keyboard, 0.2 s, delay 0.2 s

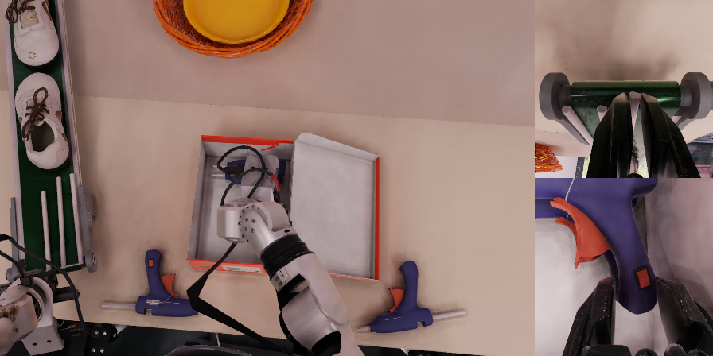R 11 959 265, 29 90 32, 96 -25 -15, 27. L -335 927 152, -8 89 45, -98 0 -19, 6. Camera 1002, 0 95 32, 100 0 0

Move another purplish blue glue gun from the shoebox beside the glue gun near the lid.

R> d2 r25 w7 k1 q5 j2 x27 L> d4 r9 w1 k2 q3 l4 x6
